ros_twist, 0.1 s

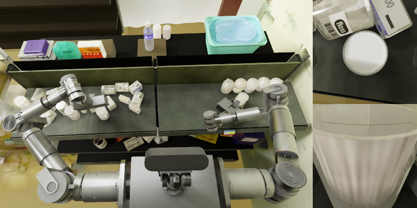R 489 -461 32, 65 -72 -24, -74 -67 1, 61. L 424 379 146, 33 5 -94, 18 -98 1, 80. Camera -47 39 1086, 45 1 -89, -2 -100 -2

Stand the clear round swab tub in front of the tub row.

right_twist: {linear: {x: 0.000, y: -0.006, z: 0.002}, angular: {x: 0.00, y: 0.02, z: -0.08}}
right_gripper: {position: 0.058}
left_twist: {linear: {x: 0.000, y: 0.000, z: 0.000}, angular: {x: 0.00, y: 0.00, z: 0.00}}
left_gripper: {position: 0.080}
